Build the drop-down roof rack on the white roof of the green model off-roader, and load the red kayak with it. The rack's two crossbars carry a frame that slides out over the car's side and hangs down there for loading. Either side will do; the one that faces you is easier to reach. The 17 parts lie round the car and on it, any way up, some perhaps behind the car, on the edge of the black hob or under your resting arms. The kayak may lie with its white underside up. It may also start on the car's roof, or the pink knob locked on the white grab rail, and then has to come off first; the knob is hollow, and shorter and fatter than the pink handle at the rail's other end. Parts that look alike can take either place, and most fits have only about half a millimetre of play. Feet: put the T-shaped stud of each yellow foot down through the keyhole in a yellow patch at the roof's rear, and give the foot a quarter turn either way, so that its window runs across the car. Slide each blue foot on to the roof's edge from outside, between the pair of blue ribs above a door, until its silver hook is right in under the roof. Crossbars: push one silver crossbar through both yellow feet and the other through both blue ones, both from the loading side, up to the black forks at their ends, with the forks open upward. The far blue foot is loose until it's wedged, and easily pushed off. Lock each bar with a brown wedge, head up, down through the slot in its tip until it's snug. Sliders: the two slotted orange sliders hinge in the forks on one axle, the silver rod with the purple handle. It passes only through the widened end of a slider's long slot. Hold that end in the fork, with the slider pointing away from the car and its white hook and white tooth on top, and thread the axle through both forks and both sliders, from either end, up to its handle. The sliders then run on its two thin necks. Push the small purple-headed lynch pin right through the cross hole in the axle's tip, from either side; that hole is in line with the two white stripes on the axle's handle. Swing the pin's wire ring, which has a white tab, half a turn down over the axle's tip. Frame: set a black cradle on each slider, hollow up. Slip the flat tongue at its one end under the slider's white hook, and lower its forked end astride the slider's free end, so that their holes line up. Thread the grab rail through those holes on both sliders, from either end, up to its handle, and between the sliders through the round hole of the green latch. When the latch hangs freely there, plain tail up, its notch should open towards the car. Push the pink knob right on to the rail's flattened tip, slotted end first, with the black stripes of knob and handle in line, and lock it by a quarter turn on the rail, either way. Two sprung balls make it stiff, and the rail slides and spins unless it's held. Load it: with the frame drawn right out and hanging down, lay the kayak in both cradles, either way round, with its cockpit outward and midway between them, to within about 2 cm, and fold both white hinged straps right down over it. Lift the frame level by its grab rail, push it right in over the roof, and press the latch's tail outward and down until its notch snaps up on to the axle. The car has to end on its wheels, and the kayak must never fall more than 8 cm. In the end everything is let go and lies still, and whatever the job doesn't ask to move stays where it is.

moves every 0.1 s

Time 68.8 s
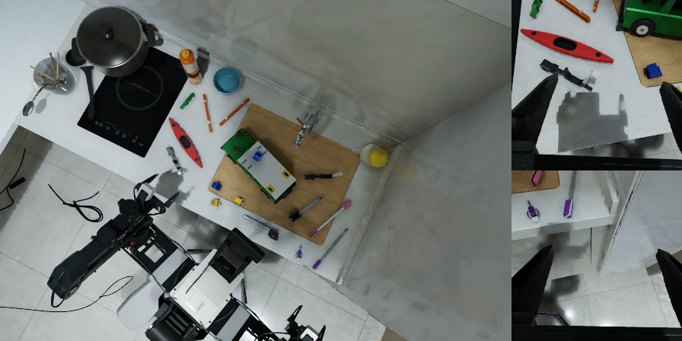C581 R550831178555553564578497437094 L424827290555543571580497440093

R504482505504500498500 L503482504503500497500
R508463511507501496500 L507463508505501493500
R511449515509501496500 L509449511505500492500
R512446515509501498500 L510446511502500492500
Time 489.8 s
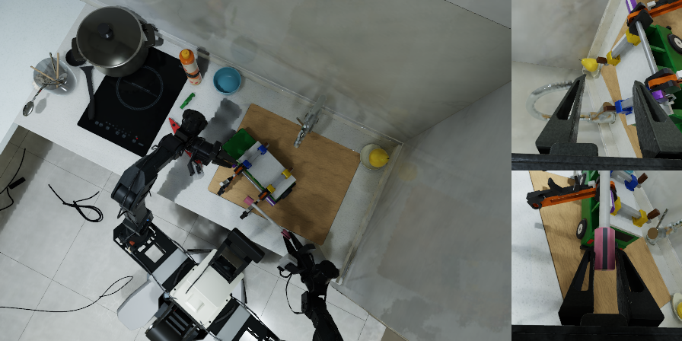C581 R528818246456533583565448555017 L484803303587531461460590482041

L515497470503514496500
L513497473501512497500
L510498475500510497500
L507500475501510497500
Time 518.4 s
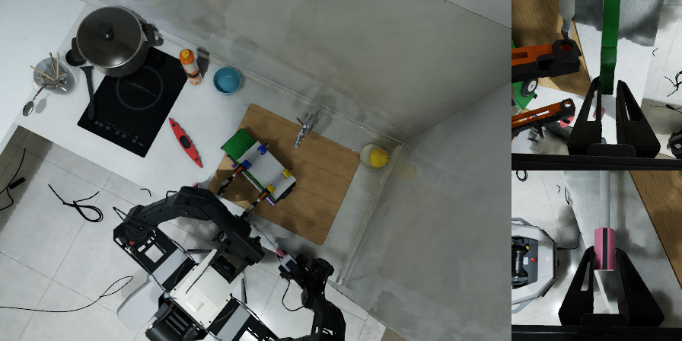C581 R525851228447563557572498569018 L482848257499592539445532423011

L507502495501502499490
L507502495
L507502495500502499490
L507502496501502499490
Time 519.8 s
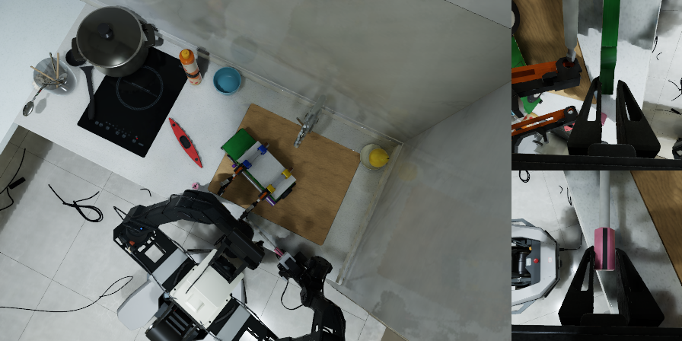C581 R523851229447564555572500569018 L485849255502591541443534425011

R496500506
R496499506
R496499506
R498499504
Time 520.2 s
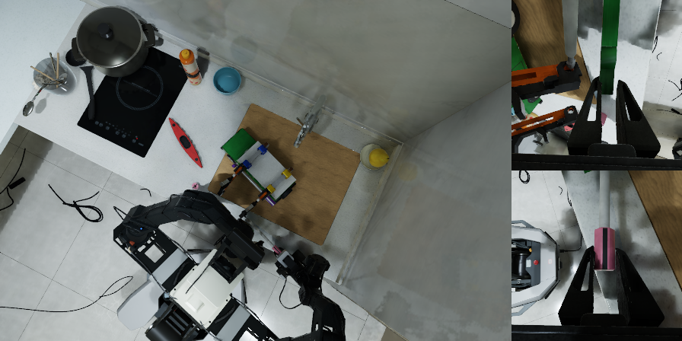C581 R522851231446564556572500569018 L485849255502591541443534425011

R499500503
hold
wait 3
R502500498
R504500495
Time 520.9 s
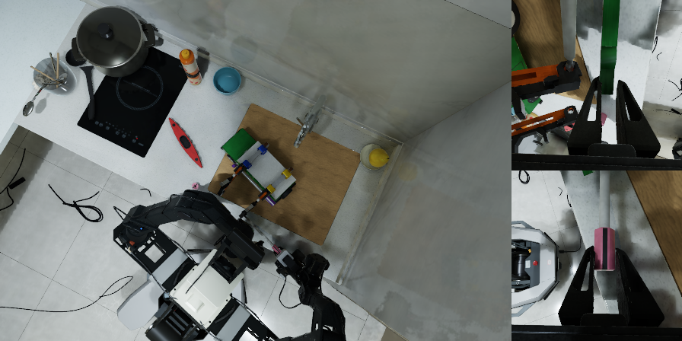C581 R522851232446563556572500570018 L485849255502591541443534425011

R505499494
R504499495
R502499497
R501498499
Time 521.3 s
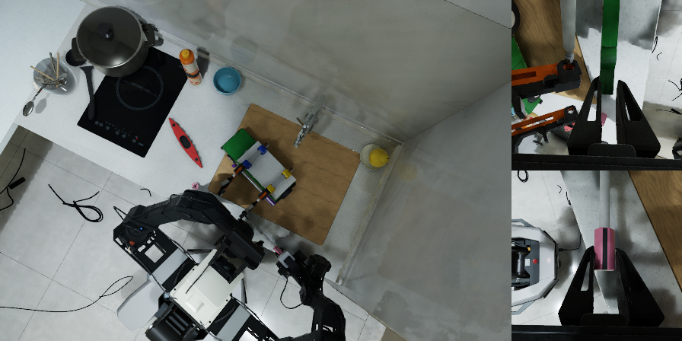C581 R523852231447564556572499569018 L485849255502591541443534425011

R500498499
R500498499
R500498499
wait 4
R500497501498501499490
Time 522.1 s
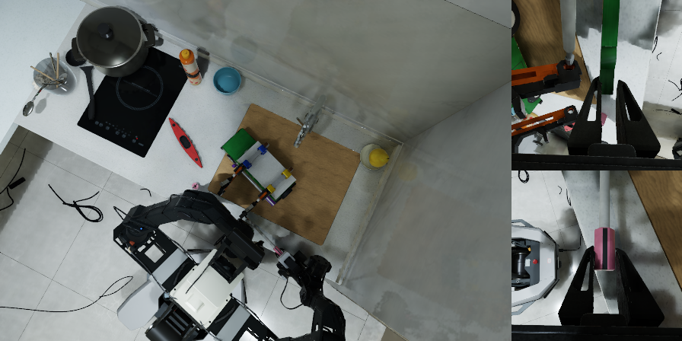C581 R523851230447564555572500569018 L485849255502591541443534425011

R500495501496502498490
R500495502498501498490
R500496504
R500499502
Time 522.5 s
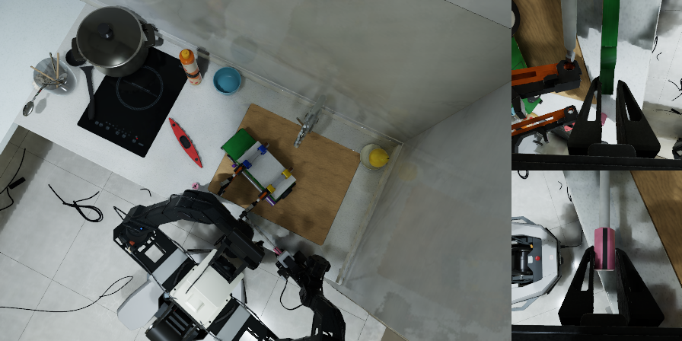C581 R523850230448566554573501568018 L485849255502591541443534425011

hold
hold
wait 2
R500499501
hold
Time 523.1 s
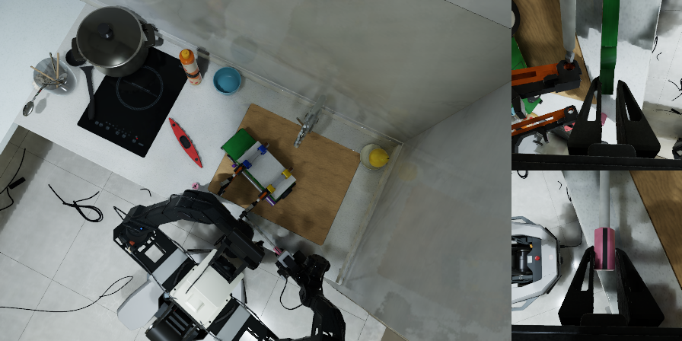C581 R523850230449567554573501568018 L485849255502591541443534425011

hold
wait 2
R499500502499501500490
R497500503498501500490
R495500504
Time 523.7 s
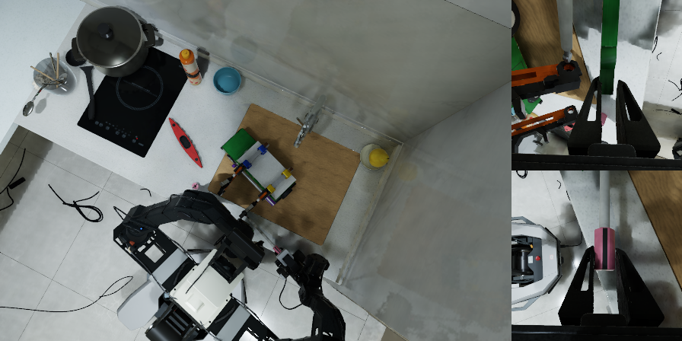C581 R522850231450568554574501567018 L485849255502591541443534425011

R495500505
R494500505
R494500506
R495500505
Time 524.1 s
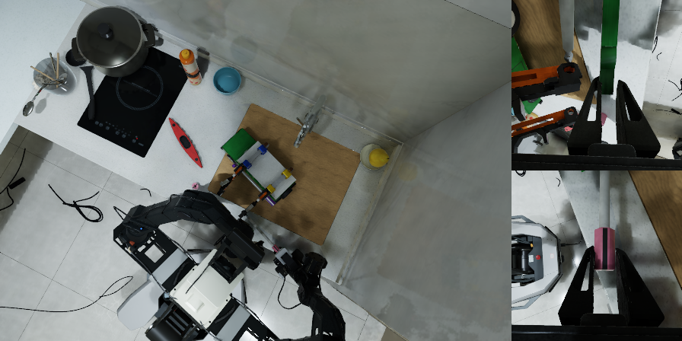C581 R522850231451569553574502567018 L485849255502591541443534425011

R495499505
R498501501
hold
hold
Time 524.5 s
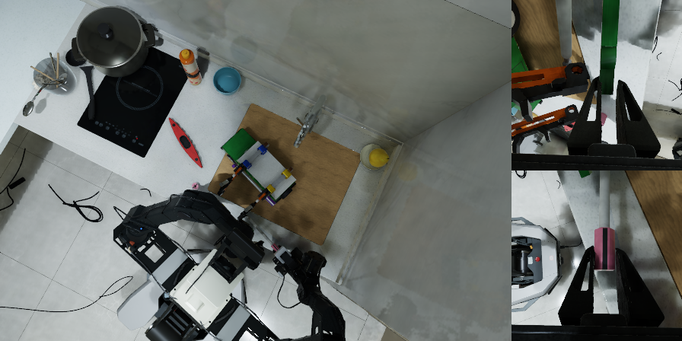C581 R521850233450568554574501567018 L485849255502591541443534425011

hold
hold
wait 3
R498500502
R496501504
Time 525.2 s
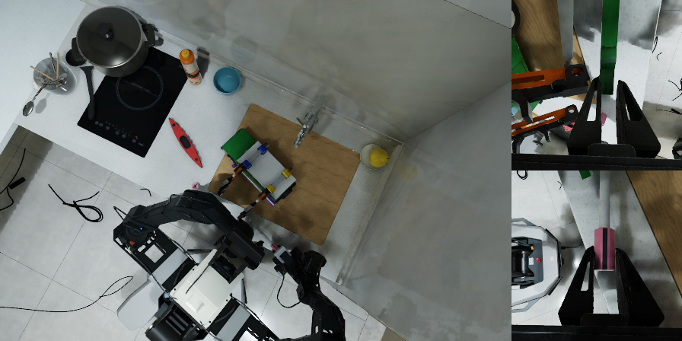C581 R520850233449567554574502568018 L485849255502591541443534425012

R495501505
R494501505
R496500504
R496500504
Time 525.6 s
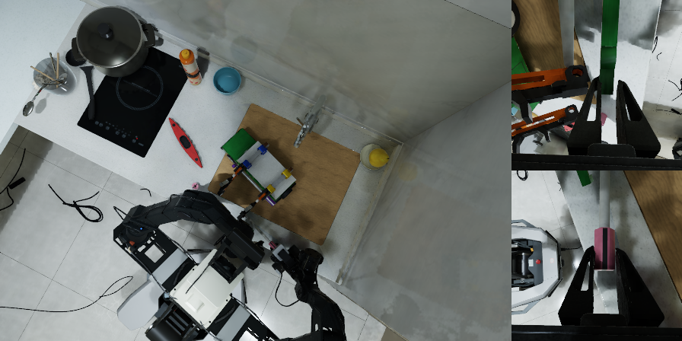C581 R519850235449567554574502568018 L485849255502591541443534425012

R496500505
R497500503
R497500504
R495500505
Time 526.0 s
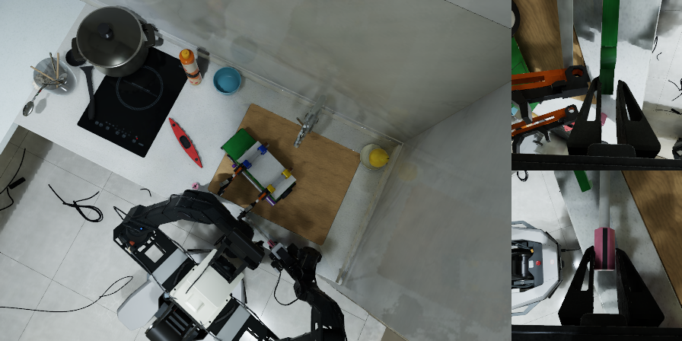C581 R517850236449567553574502568018 L485849255502591541443534425012

R496500504
hold
hold
hold
R499500501 L489502510
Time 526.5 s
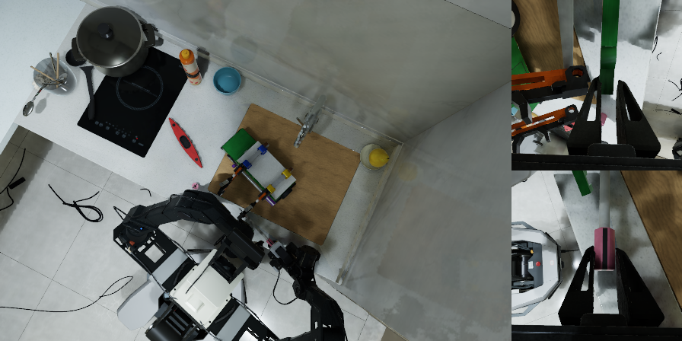C581 R517850237449567553574502568018 L485849255502591541443534425012

R498500502 L478503520
R498500502 L477501522
R498500501 L480499526499503500490
L482501530498508500490
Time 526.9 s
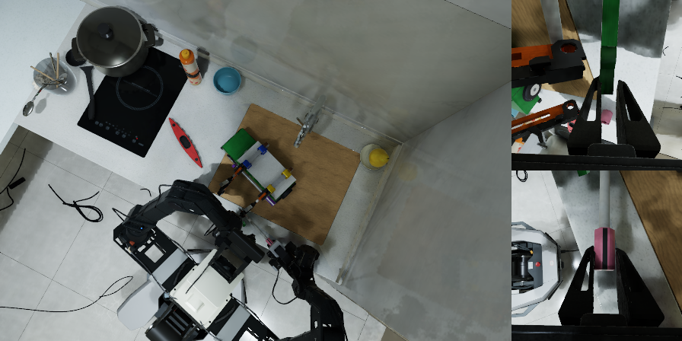C581 R516850238449568554574502568018 L478851261503591540438533429012

L485499525499504500490
L492496516499507500490
L498497510498514501490
L497498510499516502490
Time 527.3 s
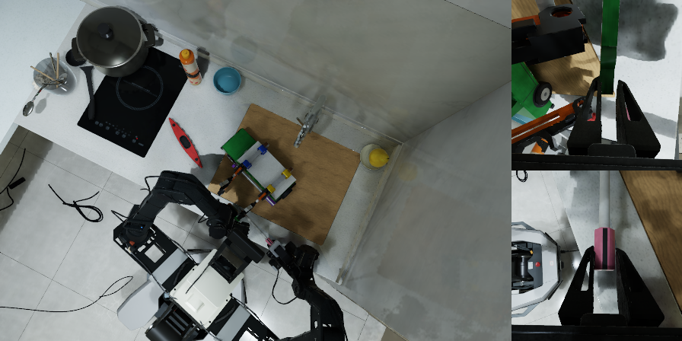C581 R516850238449568554574502568018 L475851268506592538426530439011

L498497509500516502490
L499497507500516502490
L500498507500516502490
L500498507500516501490
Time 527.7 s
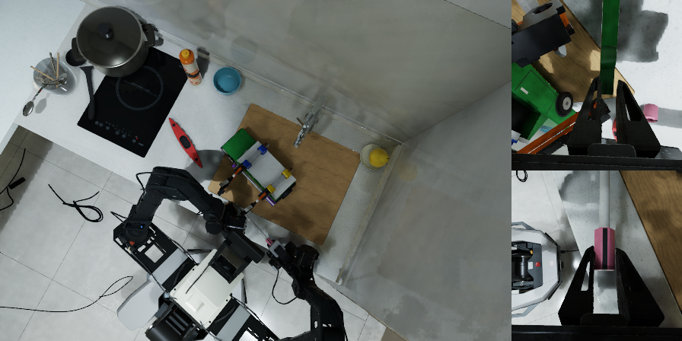C581 R516850238449568554574501568018 L475851271513592536410526464011

L500497506501516501490
L499496506502517501490
L500497506502517501490
L500497506503516501490
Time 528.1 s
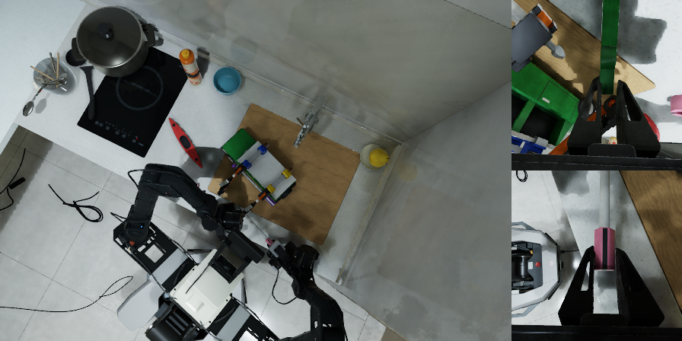C581 R516850238449568554574502568018 L475850273519592535403524491011

L501497506503516501490
L501497506504516501490
L501497506504516501490
L502497505505516501490
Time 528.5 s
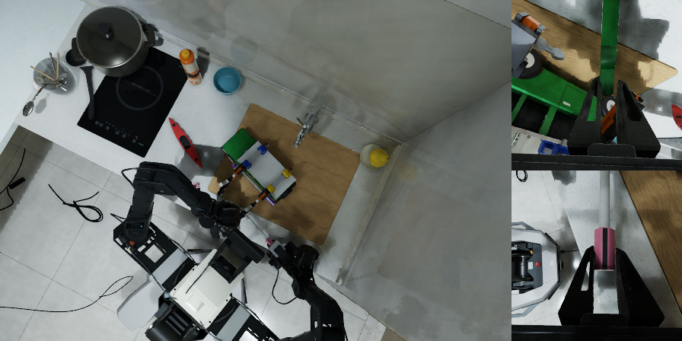C581 R516850238449568554574501568018 L476849275526590534404521518011

L502496505505516501490
L503496505506516501490
L503496505506515501490
L503497504507515501490
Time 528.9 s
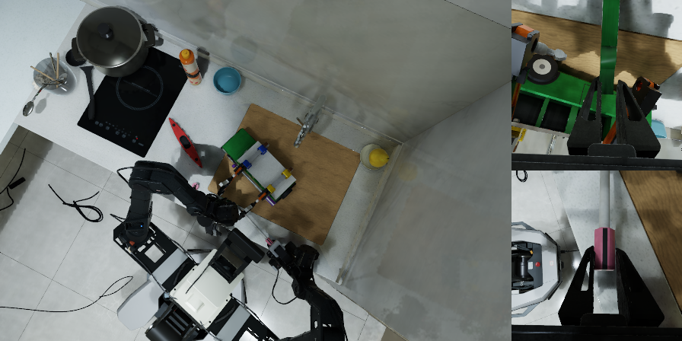C581 R516850238449568554574501568018 L477848276532588535410516540011

L504497505508515501490
L505496503508515501490
L507496502508515501490
L510496499508515501490
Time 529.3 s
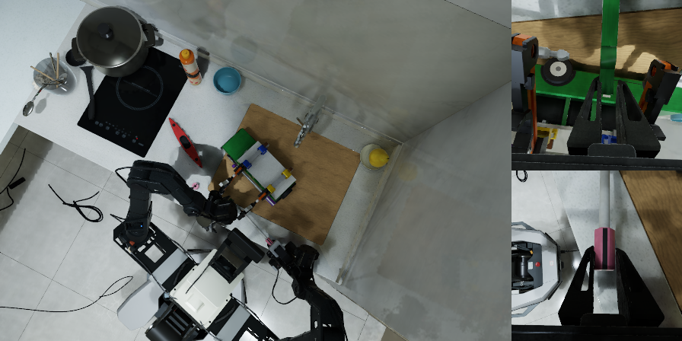C581 R516850238449568554574501568018 L480847278538585537422508562011

L510498498507512501490
L508499498505509501490
L506501496503505501490
L505501494
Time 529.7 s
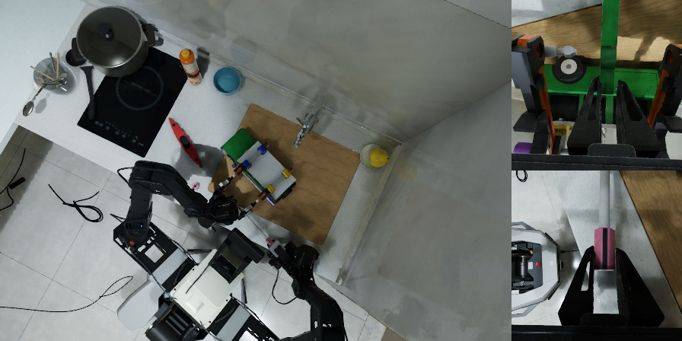C581 R516850238449568554574501568018 L483846277542582539430502572012

L506501493
L507500494501501501490
L506500495
L503502496
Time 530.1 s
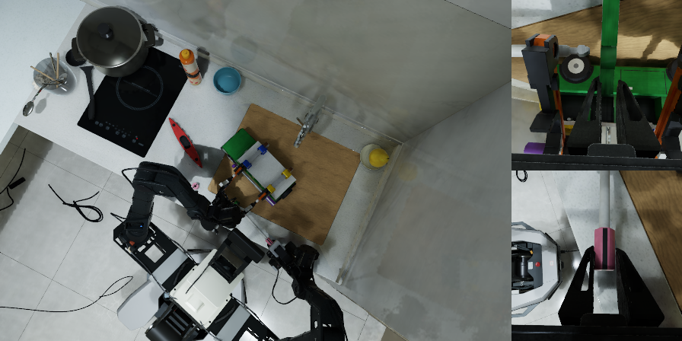C581 R516850238449568554574501568018 L485845276542582539431501572012

L501501498
hold
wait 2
L500500496
L500499494499501500490
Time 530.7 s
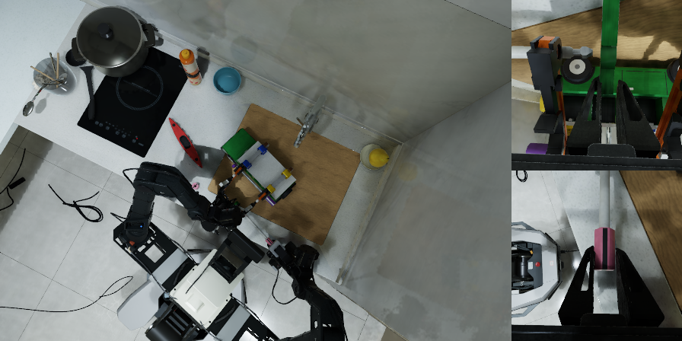C581 R516850238449568554574501568018 L485845275542582539431501572012

L500499492
L500498493
L500499495
L500500498
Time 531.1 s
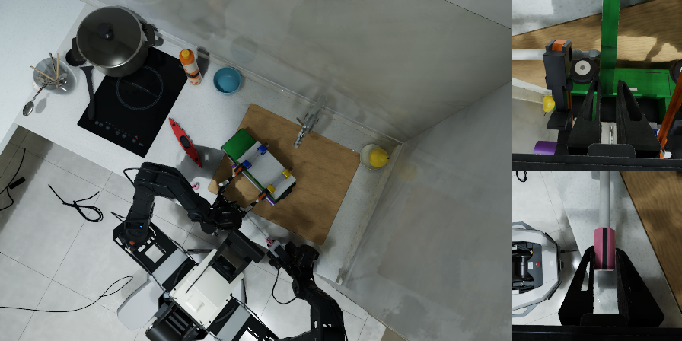C581 R516850238449568554574501568018 L485845272543582538432501573012

hold
hold
R498500503
R495500506
R494500507
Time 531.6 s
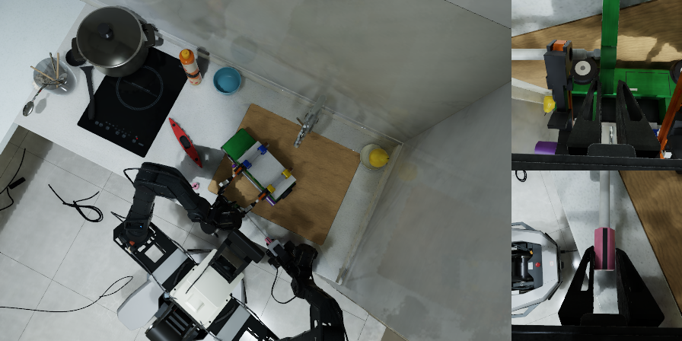C581 R515850239450568553574502567018 L485845272542582538432501573012

R494500506
R495499505
R495499505
R494499506
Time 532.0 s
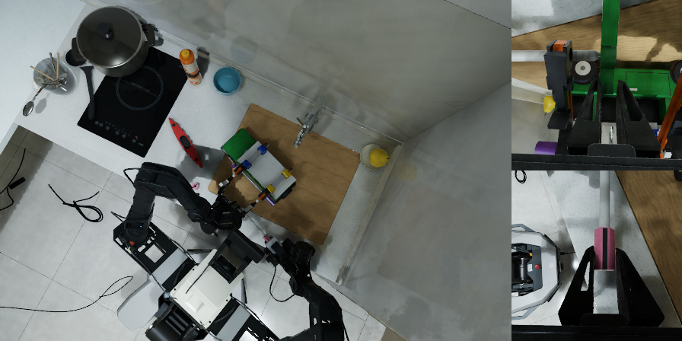C581 R513850240450568554574501567018 L485845272542582538432501573012

R494500505
R497500502
R498500501
R498499501
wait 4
R497499502
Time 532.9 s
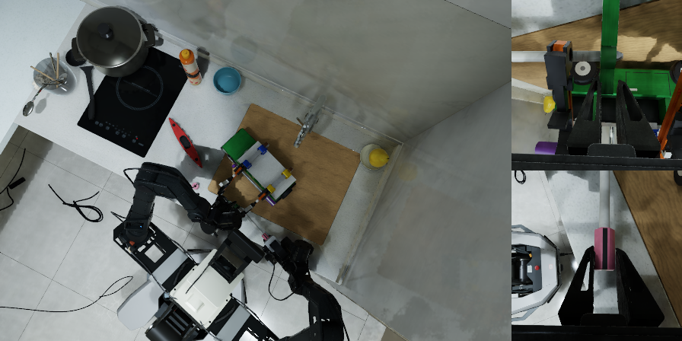C581 R512850242450568554574501567018 L485845272542582538432501573012

R495500505
R496500503
R496501503
R495501504
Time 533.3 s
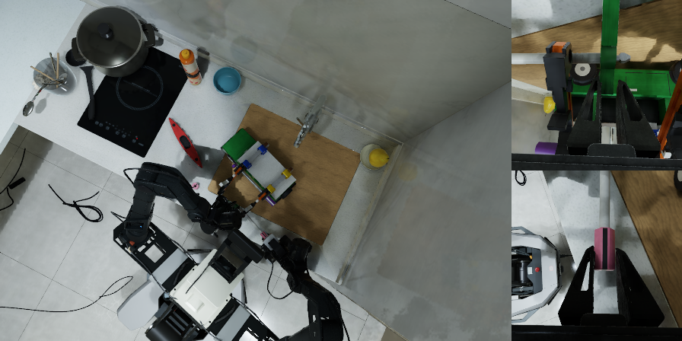C581 R511850244450568554574502567018 L485845272542582538432501573012

R496501504
R496501504
R495501504
R496501503
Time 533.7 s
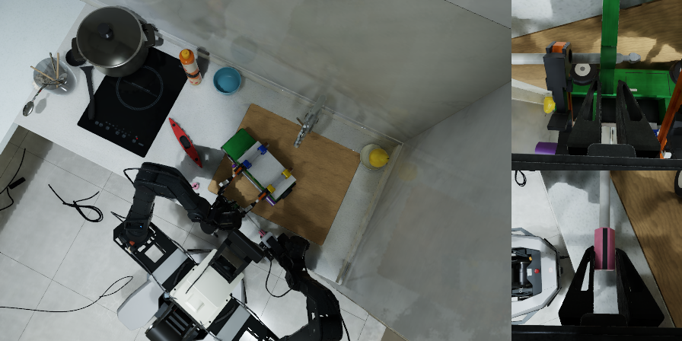C581 R510850245450568554574501567018 L485845272542582538432501573012

R498501501
hold
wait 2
R496501504501501500490
R493502508
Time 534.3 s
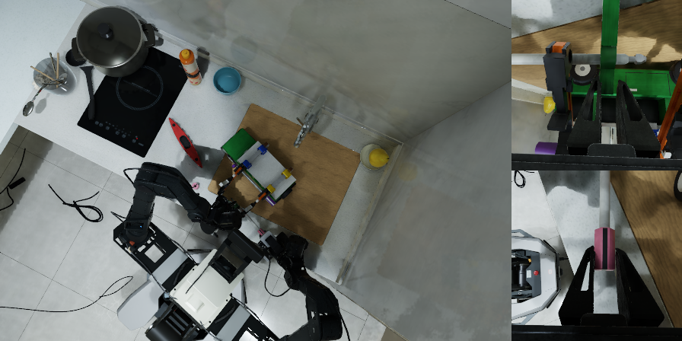C581 R509850246450567554574501567018 L485845272542582538432501573012

R491504509500501500490
R492504509500502500490
R494504508
R496503507
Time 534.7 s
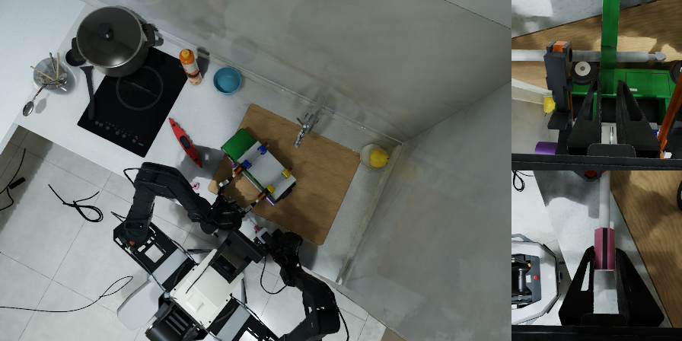C581 R505851249450567555575501566018 L485845272542582538432501573012

R499502505
R499502505
R499502505501502500490
R497503506
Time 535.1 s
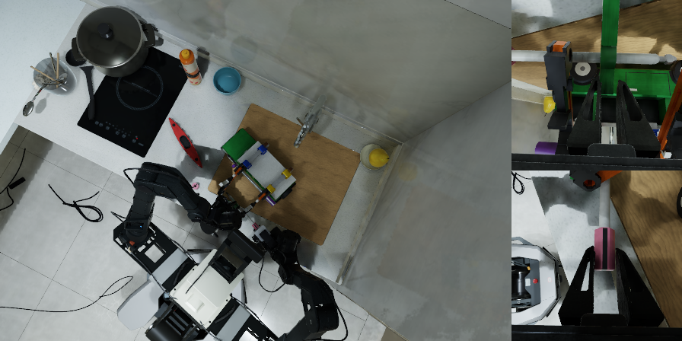C581 R503851251450566556575501566018 L485845272542582538432501573012

R499503505
R500503502
R502501501
R503501501
R503501501
R503501501
R503501501
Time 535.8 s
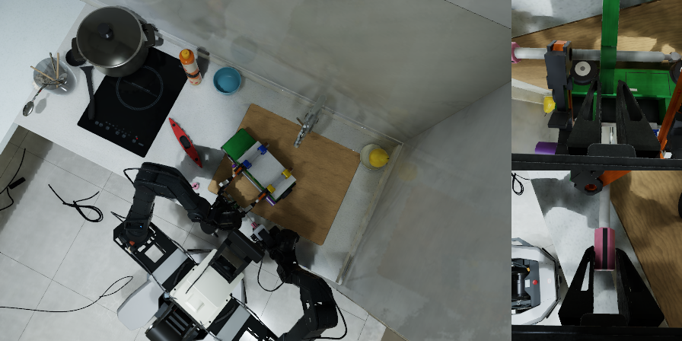C581 R502852252450566556575501566018 L485845272542582538432501573012

R502501500
hold
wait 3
L500500500499500500515
L500500500499499500515
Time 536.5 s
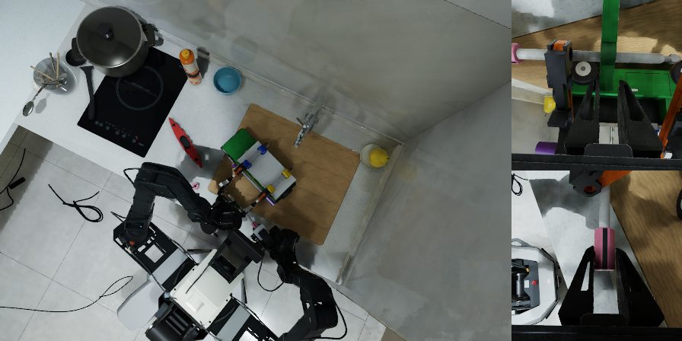C581 R503852252450566557576501565018 L485845272542582538432502573019

L500499500500499500511
hold
hold
hold
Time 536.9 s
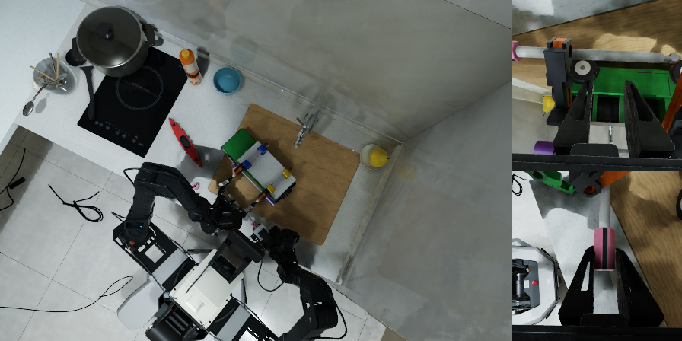C581 R503852252451566557576501565018 L485845272542582538431502573025

L496492496
L492483493
L490468495500501499540
L489457499500500498540
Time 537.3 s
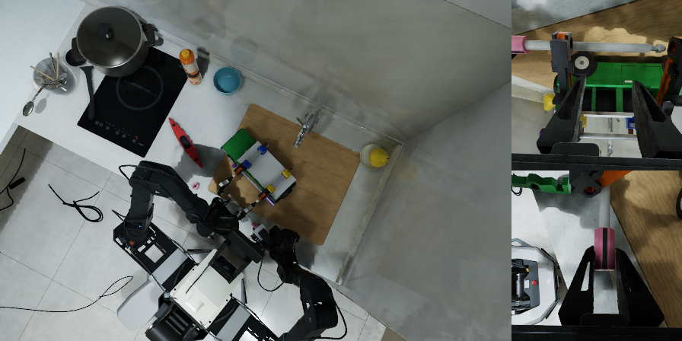C581 R503852252451566557576501565018 L481838270541583539431500573050

L489464514498495496540
L488477526497490495533
L487491527498485494520
L490499520498483492507
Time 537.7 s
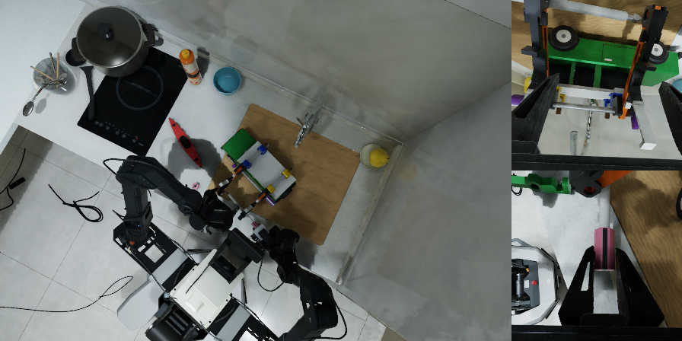C581 R503852252451566557576501565018 L477830278541581542422507562092

L491506514498483493500
L492509513498483494500
L492512512499484493500
L492515511499484493500
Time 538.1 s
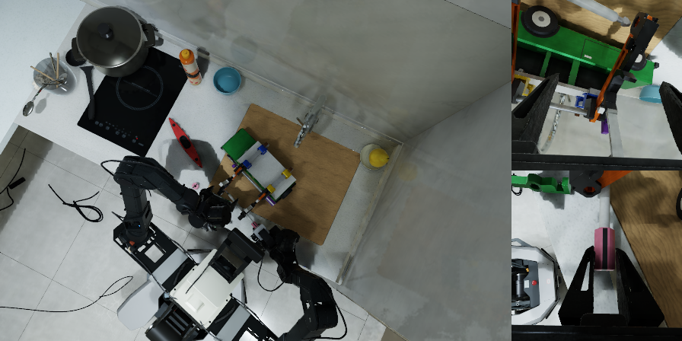C581 R503852252451566557576501565018 L475834282538578549411518541092

L490519510499485494500
L491520510499486495500
L493516507499490497500
L495514504500494498500
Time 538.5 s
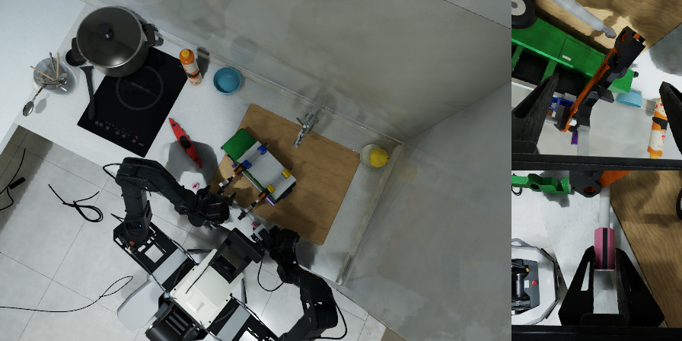C581 R503852252451566557576501565018 L472840286535576554407525525092

L497512503500496498500
L497512502500497499500
L497511502500497499500
L497510502500497500500
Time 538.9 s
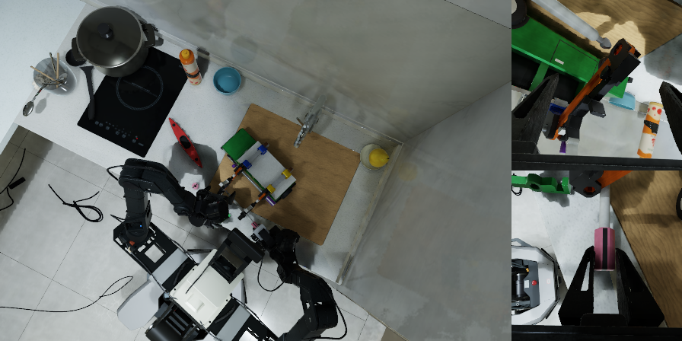C581 R503852252451566557576501565018 L472844287535576555406528520092

L497509502500497500500
L498509502
L498509502500498499500
L498506501
